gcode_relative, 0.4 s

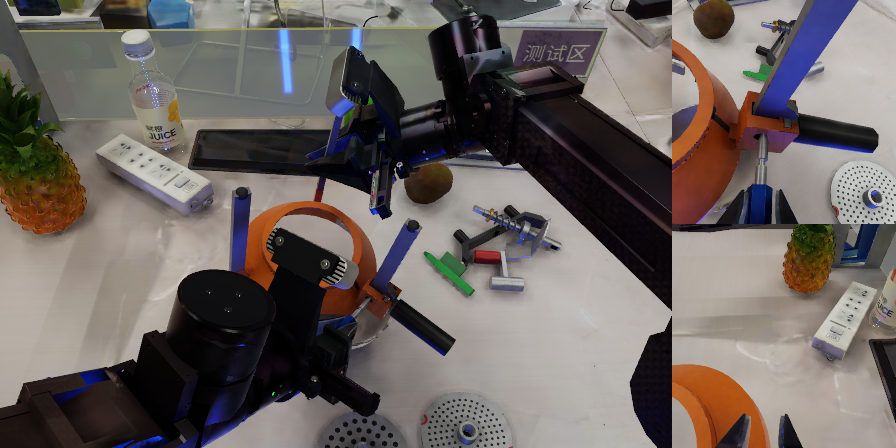R 505 -12 192, 13 89 -43, 99 -13 2, 14. L 338 -34 144, 63 -58 -51, -62 -77 12, 12. Camera 71 -26 604, 65 -1 -76, -1 -100 0

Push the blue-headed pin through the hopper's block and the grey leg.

T1 G91 G1 X-0.2 Y-0.2 Z0.4 A0.0 B0.0 C0.0 S0.0
T2 G91 G1 X-3.8 Y-1.9 Z0.9 A0.0 B-0.2 C-0.8 S0.0
